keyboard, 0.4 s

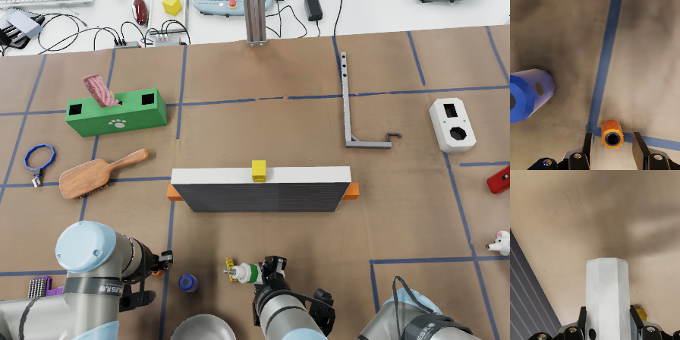R -30 734 80, -24 86 46, -30 38 -87, 39. L -282 780 101, 0 100 1, -98 0 -20, 40. Camera 813, -5 91 41, 100 6 0

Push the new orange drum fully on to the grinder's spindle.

R> x39 L> r1 w1 x40
